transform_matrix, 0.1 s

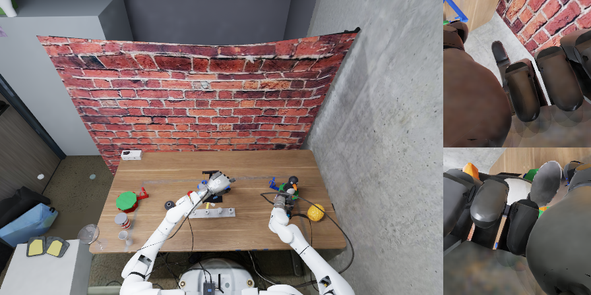R 527 -441 142, 17 -91 -39, -98 -17 -3, 38, tips -68 -140 229, -65 -191 230, -30 -140 134, -6 -137 140, 10 -146 127. L 571 -92 280, 50 -33 -80, 64 -47 60, 32, tips -60 150 218, -59 191 219, -28 154 120, -7 157 116, 12 162 110. Camera -71 -41 1339, 65 0 -76, -2 -100 -1
right matrix: 0.043 -0.984 0.171 0.527 -0.386 -0.174 -0.906 -0.441 0.921 -0.027 -0.388 0.142; gripper: 0.038; thumb: -0.068 -0.140 0.229; index: -0.065 -0.191 0.230; middle: -0.030 -0.140 0.134; ring: -0.006 -0.137 0.140; little: 0.010 -0.146 0.127
left matrix: 0.577 0.644 0.502 0.571 0.816 -0.474 -0.329 -0.092 0.026 0.600 -0.800 0.280; gripper: 0.032; thumb: -0.060 0.150 0.218; index: -0.059 0.191 0.219; middle: -0.028 0.154 0.120; ring: -0.007 0.157 0.116; little: 0.012 0.162 0.110

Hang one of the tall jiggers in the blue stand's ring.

right matrix: 0.057 -0.972 0.229 0.571 -0.378 -0.234 -0.896 -0.399 0.924 -0.036 -0.381 0.149; gripper: 0.000; thumb: -0.068 -0.139 0.229; middle: -0.030 -0.139 0.134
left gripper: 0.034; index: -0.058 0.191 0.219; middle: -0.028 0.153 0.120
